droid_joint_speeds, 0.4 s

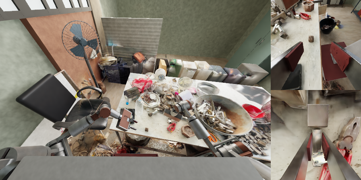R joints 125 -73 -117 -74 17 89 49, 502 -352 17, 23 -13 -96, -49 -87 0, 16. L joints -105 -84 143 -96 -52 66 50, 377 1 132, -13 -75 -65, -99 17 0, 54. Torso joints 224. Base. Camera 62 0 863, 71 0 -70, 1 -100 0

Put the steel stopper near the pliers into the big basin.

[0.01, 0.03, 0.01, -0.23, 0.04, 0.22, -0.01, 1.00, 0.00, 0.00, 0.00, 0.00, 0.00, 0.00, 0.00, 0.35, 0.000, 0.000, 0.000, 0.000]
